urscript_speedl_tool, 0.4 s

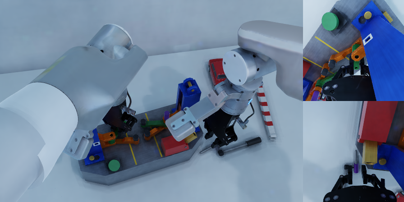R 141 676 338, -12 99 -6, -48 0 87, 18. L -75 644 346, -1 100 0, -88 -1 48, 11. Camera 731, 0 84 55, 100 0 0

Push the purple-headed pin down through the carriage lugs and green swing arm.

speedl(in_tool([-0.001, 0.001, 0.023, 0.00, 0.00, 0.00]), a=5) # right
rq_move(190) # right
speedl(in_tool([0.000, -0.001, -0.026, 0.00, 0.01, 0.00]), a=5) # left
rq_move(163) # left
